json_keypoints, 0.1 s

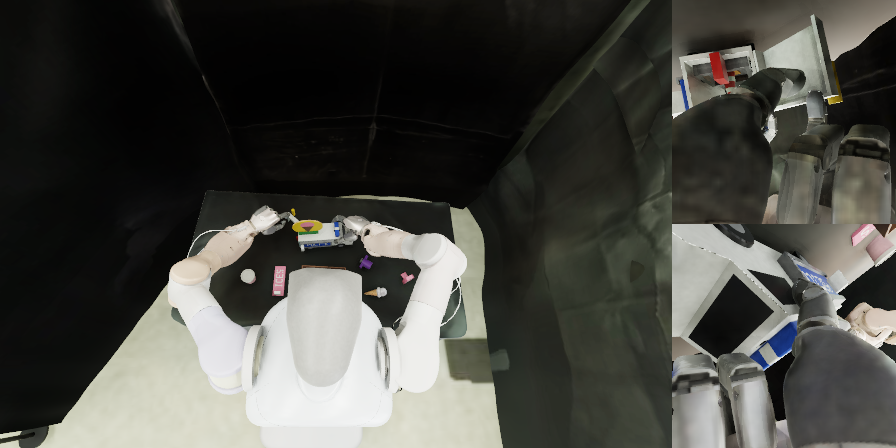R 499 -46 79, -5 58 -81, -100 -10 -1, 73, tips -57 -57 202, -56 -147 200, -22 -78 98, -3 -80 91, 16 -86 80. L 555 180 90, 43 -50 -75, 66 -40 64, 10, tips -39 87 191, -39 104 191, -25 78 97, -3 80 93, 15 86 83. Camera -11 -22 1219, 44 -1 -90, 1 -100 2
{"right": {"points": [505.0, -115.6, 177.0, 545.6, -41.6, 79.9, 453.0, -50.6, 78.9], "thumb": [-57.1, -56.6, 201.6], "index": [-56.0, -146.8, 200.3], "middle": [-21.8, -78.4, 97.5], "ring": [-2.6, -79.6, 90.8], "little": [15.6, -85.7, 80.4]}, "left": {"points": [503.5, 240.0, 180.4, 564.9, 174.0, 99.8, 545.2, 185.9, 80.7], "thumb": [-38.8, 86.7, 191.2], "index": [-38.7, 104.4, 191.3], "middle": [-24.6, 78.5, 97.5], "ring": [-2.8, 80.0, 93.5], "little": [15.0, 85.6, 82.9]}}

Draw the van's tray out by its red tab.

{"right": {"points": [505.2, -115.6, 177.1, 536.0, -42.5, 79.8, 462.6, -49.7, 79.1]}, "left": {"points": [502.8, 239.3, 179.0, 563.7, 173.6, 97.8, 544.4, 185.3, 79.1], "ring": [-2.8, 80.1, 93.4]}}
